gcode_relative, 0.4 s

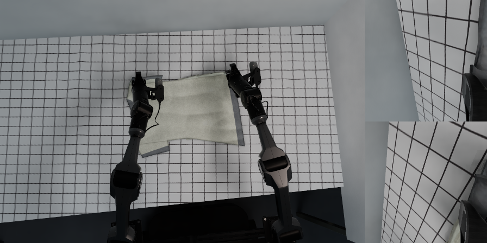R 628 -138 73, 62 23 -75, -72 -20 -66, 12. L 613 232 94, 71 13 -69, -70 5 -71, 12. Camera 240 65 1461, 14 0 -99, -4 -100 0

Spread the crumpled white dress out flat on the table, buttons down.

T1 G91 G1 X-28.8 Y-2.1 Z-17.4 A1.0 B0.8 C-4.7 S24.7
T2 G91 G1 X-31.5 Y-1.7 Z-17.7 A-0.7 B1.6 C2.8 S23.8
